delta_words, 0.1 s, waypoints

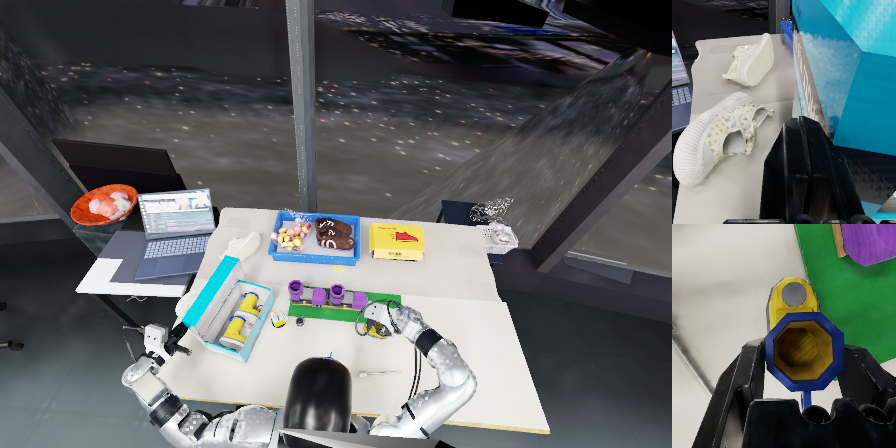R 171 890 391, -27 92 30, 36 -20 91, 41. L -402 837 369, 32 19 93, 95 -1 -32, 0. Camera 1019, 3 74 67, 100 -3 0

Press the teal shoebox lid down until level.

R right 33 down 5 away 33 tipaway 5 cw 41 tipleft 9 close 41 L right 89 down 13 away 3 tipnear 7 cw 7 tipleft 3
